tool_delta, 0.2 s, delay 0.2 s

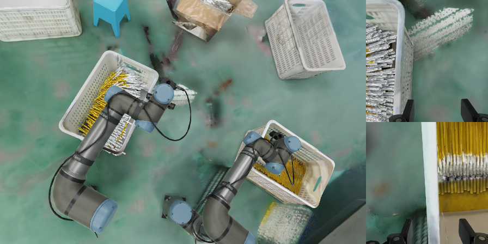R 715 1193 148, 1 100 -1, 84 -1 -54, 60. L 124 1078 369, 8 97 22, 94 0 -35, 59. Camera 1503, 21 95 24, 98 -22 0

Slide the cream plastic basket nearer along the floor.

R504501515500500500499 L500500500500500500499
